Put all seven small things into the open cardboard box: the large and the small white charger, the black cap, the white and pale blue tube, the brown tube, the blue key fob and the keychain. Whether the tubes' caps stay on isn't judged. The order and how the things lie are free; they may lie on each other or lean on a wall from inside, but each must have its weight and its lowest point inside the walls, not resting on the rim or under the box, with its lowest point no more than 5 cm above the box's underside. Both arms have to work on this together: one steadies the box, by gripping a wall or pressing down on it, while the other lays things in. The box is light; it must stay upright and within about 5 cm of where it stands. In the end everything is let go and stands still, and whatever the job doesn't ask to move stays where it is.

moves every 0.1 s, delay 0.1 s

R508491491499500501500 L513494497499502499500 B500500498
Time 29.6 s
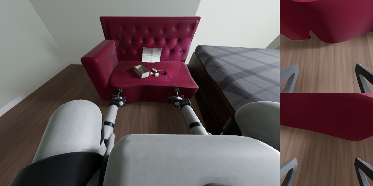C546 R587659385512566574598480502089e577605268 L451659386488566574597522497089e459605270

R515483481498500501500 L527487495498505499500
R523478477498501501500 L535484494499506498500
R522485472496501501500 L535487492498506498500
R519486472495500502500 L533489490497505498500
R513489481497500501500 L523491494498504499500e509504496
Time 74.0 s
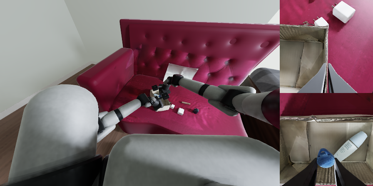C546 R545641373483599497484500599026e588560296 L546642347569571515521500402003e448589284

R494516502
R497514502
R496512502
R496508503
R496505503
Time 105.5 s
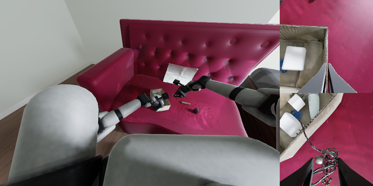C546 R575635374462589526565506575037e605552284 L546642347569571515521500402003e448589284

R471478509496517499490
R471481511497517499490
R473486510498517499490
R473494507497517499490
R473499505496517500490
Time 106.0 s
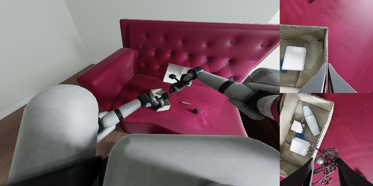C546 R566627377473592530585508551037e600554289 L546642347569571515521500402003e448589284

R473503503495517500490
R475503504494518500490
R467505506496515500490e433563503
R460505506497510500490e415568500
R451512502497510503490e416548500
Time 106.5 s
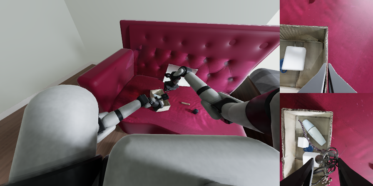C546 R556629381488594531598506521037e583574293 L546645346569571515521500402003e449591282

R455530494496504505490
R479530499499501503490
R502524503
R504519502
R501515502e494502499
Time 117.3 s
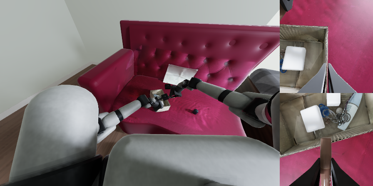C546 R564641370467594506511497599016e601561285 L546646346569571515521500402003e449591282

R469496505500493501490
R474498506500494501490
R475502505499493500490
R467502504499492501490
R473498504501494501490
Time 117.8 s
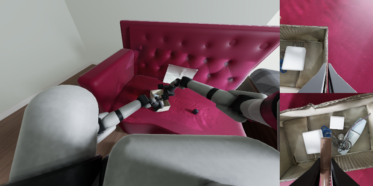C546 R550643371466594500500500600016e594564290 L546646346569571515521500402003e449591282

R488504504501497500490
R499511504
R500514502
R495509502
R495506503
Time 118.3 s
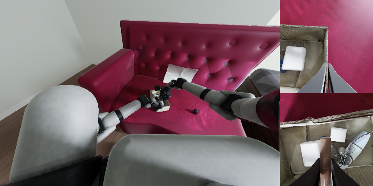C546 R545647372466594497496501600016e589566293 L546646346569571515521500402003e449591282

R498504504
R498504504
R497505503
R497505502
R497504503
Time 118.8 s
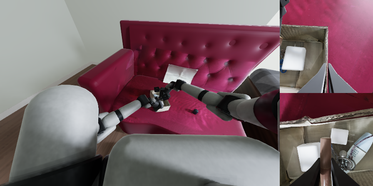C546 R545651372466594498496501600016e588568293 L546646346569571515521500402003e449591282

R498502504502500501514
R498499504502500501510
R497498503502500500508
R497497503
R498498502
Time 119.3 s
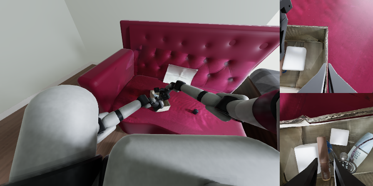C546 R545652372466594498496500600025e587569293 L546646346569571515521500402003e449591282

R499497503
R499498502
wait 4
R502485500
R505472500
R521473499
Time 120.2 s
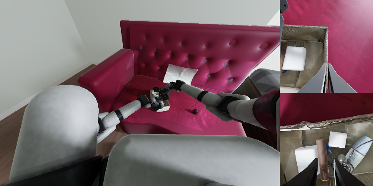C546 R543649372465594499495499600025e588568292 L546646346569571515521500402003e449591282

R537481498499500497500
R543488496499501496500
R541493495
R538496495499500498500
R540499495
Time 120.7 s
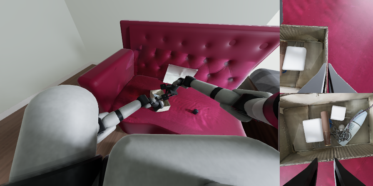C546 R557641372468595500495498600025e596562289 L546646346569571515521500402003e449591282

R528500496
R529500494499501498500
R532501490
R540502488499500498500
R528501492
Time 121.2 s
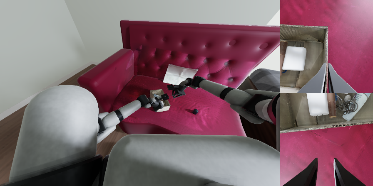C546 R574641369472596500494498600025e602558285 L546646346569571515521500402003e449591282

R527501489499501498507
R530500486499501498507
R538500483
R527501489
R524502486499501498508
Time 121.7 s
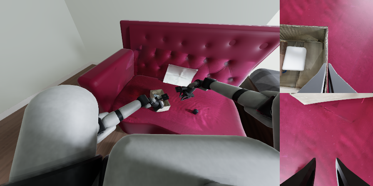C546 R587641364475597500495498600031e607556281 L546646346569571515521500402003e449591282

R526499483500500498508
R535498479500500498505
R526501483
R524503482499501499509
R524501480500500499509
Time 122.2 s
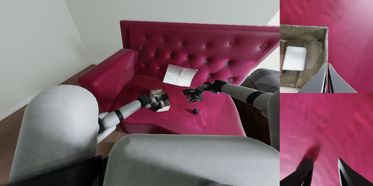C546 R601641357478598501495498600040e612551275 L546646346569571515521500402003e449591282

R530501477499500498505
R525500483
R518503488499501499505
R516505490
R517507489
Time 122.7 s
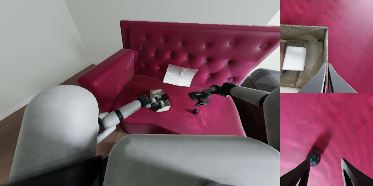C546 R610641350480598501494498600049e615548271 L546646346569571515521500402003e449591282

R518506489499501499500
R514503493
R512501496
R511501496500501498500
R511502495
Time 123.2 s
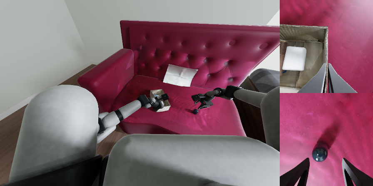C546 R615644346481598500494499600050e615549269 L546646346569571515521500402003e449591282

R510502494
R510503494
R508502495
R506500497
R504499499
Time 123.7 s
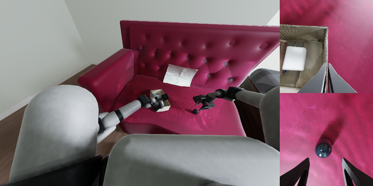C546 R618645345482598500495499600050e615549269 L546646346569571515521500402003e449591282

R504499499
R504499499
R504499499
R503499499
R502499499
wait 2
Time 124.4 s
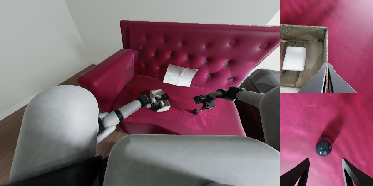C546 R619645344482598500495499600050e615549269 L546646346569571515521500402003e449591282

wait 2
R501512497500497500500
R502524495501495500500
R498531494500497500500
R492530496
R492522500
R495514503
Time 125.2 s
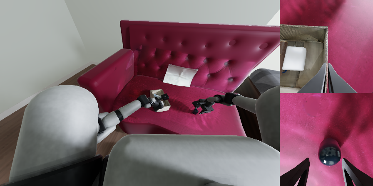C546 R620655342483599499491499600050e614555270 L546646346569571515521500402003e449591282

R496507503500499501460
R496501503500499501460
R497500501500500500464
R497500501500500500469
R497499501500500500469
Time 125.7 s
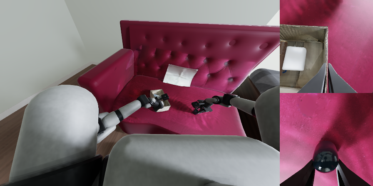C546 R620658343483598500491498600032e612558271 L546646346569571515521500402003e449591282

R497499501500500500469
R498492501
R499485500
R501468500
R504451502
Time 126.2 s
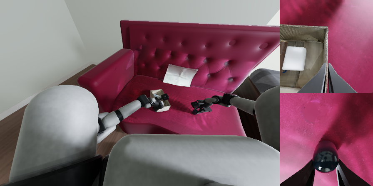C546 R618656342481598499490499599032e613556270 L546646346569571515521500402003e449591282

R506463504
R507484503
R502499498
R499504494
R500501497
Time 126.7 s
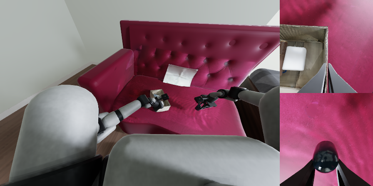C546 R619644344483599501490497599032e616548268 L546646346569571515521500402003e449591282

hold
hold
R488492504499501501490
R477484508498502501490
R468481514498502500490
R469480521499503500490
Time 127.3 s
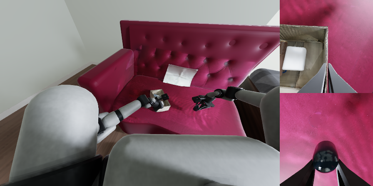C546 R614643343482598497493502600032e616547268 L546646346569571515521500402003e449591282

R468483521499503500490
R474491513
R474495514499502501490
R473497518497504501490
R466497523497504501490
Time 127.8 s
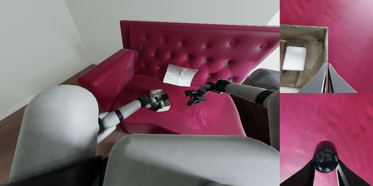C546 R603638351482598495499505600032e614547272 L546646346569571515521500402003e449591282

R474497518
R476496516500502500490
R475496516498504499490
R466497519498503500490
R471496516
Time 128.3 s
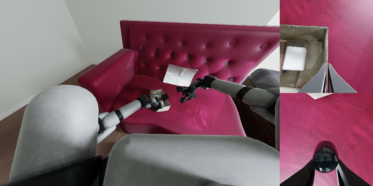C546 R588638359481598491506511599032e608552280 L546646346569571515521500402003e449591282

R473497512499502500490
R473498510498504499490
R464498510498503500490
R470498507
R472497506499502500490
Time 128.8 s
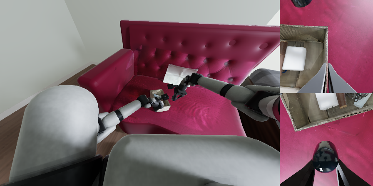C546 R572638364479597488511514598032e600555287 L546646346569571515521500402003e449591282

R472497504498504499490
R463497503498503500490
R470497503
R471498504499502500490
R469500503498504500490
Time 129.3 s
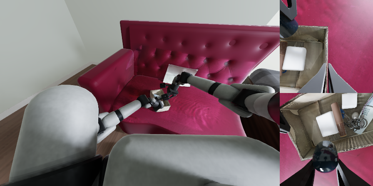C546 R558638365478597486517518597032e594558292 L546646346569571515521500402003e449591282

R464500502498503500490
R474500501
R489507503
R499513503
R501515502
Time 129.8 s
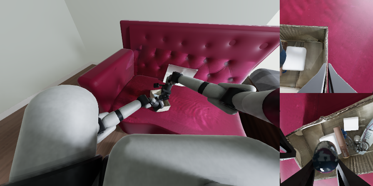C546 R547640366478596484521521596032e587560296 L546646346569571515521500402003e449591282

R498514501
R497509503
R499506504
R499505504
R499506503
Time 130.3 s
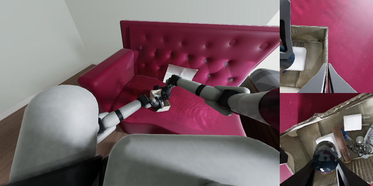C546 R547645365479596483521521595032e585563296 L546646346569571515521500402003e449591282

R500507503
R500507503
R500504503501500500514
R499501503501500500510
R499498504502499500509
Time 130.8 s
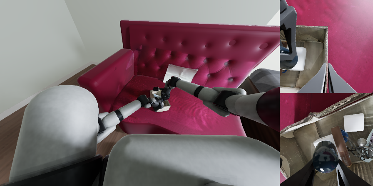C546 R547649365478596483521522595036e584564296 L546646346569571515521500402003e449591282

R500498503
R500498503
R499499503
R500499502
hold
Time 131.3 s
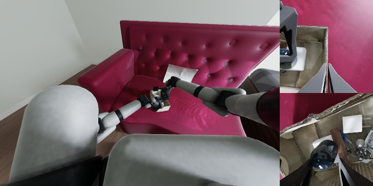C546 R547649366479596484521521596040e584564296 L546646346569571515521500402003e449591282

hold
hold
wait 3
R500496500500500500510 L500499500500500500515
R500494500500500500510 L500499500500500500515
R503480500499501500505 L500499500500500500524
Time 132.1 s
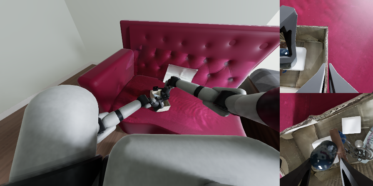C546 R546648366478596485520520596047e584564296 L546646346569571515521500402010e449591282

R507468500 L500499501500500500514
R508468502 L500499501500501500507
R520479504 L500490500
R532489504 L499480500
R534495502 L499480500
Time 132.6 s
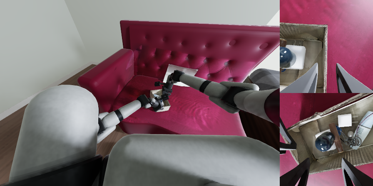C546 R549637368478597486520519596049e588559296 L545646346569571515521499402028e449591282

R535494504 L494474502
R530494504 L490472500
R529493505 L489472500
R520495502 L492482502
R509497500 L493486501
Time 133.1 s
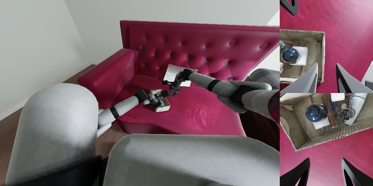C546 R565635370478596484521520596049e592556294 L542635344569571514521499402028e444587282

R503498499 L493485500
R502498499 L493483501
R502498499e499491502 L494485502
R502498499e498491502 L495488501
R502497501 L495489502
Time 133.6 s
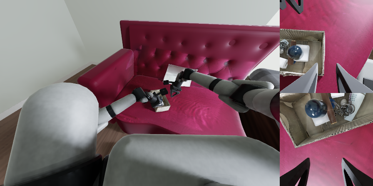C546 R566635369478596484521521596049e592555294 L539629343569571514521499402028e440585282

L496490502
L496489502
L497489501
L498491502
L499494502
